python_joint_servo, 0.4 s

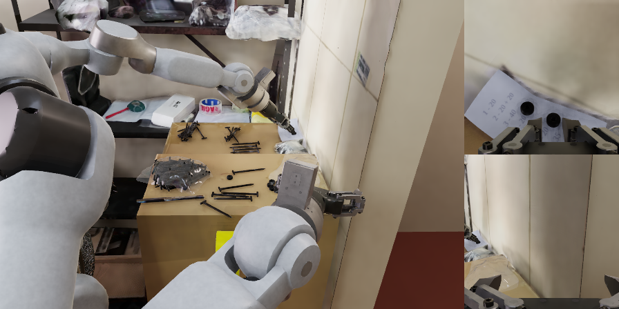R joints -104 58 70 133 43 -32 -22, 425 -334 198, 93 28 -24, 28 -96 -1, 102. L joints -14 -81 81 -31 -110 26 -6, 856 51 21, 68 -22 -69, -30 -95 1, 21. Camera -141 -630 595, 63 60 -49, 69 -72 1
right.servo_j([-1.817, 1.006, 1.219, 2.329, 0.746, -0.563, -0.391])
right.gripper.move(0.102)
left.servo_j([-0.244, -1.412, 1.419, -0.548, -1.925, 0.458, -0.112])
left.gripper.move(0.021)

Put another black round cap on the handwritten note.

left.servo_j([-0.280, -1.363, 1.408, -0.646, -1.941, 0.465, -0.162])
